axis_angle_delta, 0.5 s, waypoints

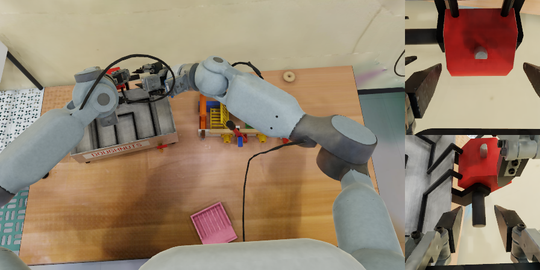R 644 202 140, 37 78 -51, 69 13 71, 37. L 649 281 160, 68 14 -72, -19 98 0, 84. Camera 101 26 965, 38 -2 -92, -6 -100 0

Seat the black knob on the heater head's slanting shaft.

right position: -6.2 -7.5 2.6; rotation: 0.85 0.31 0.43 0.5; gripper: 3.8
left position: -7.8 3.5 7.0; rotation: -0.33 -0.86 -0.40 0.8; gripper: 4.4
